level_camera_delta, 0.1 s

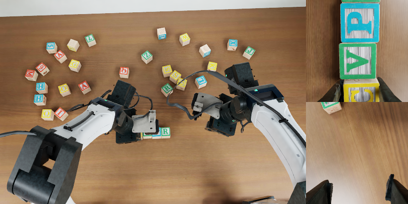R 164 793 247, -31 95 8, 31 2 95, 55. L -61 890 230, 33 94 0, 6 -2 -100, 30. Camera 912, -1 93 36, 100 1 0

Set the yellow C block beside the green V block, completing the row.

R500500500500500500501 L501499502500500500486
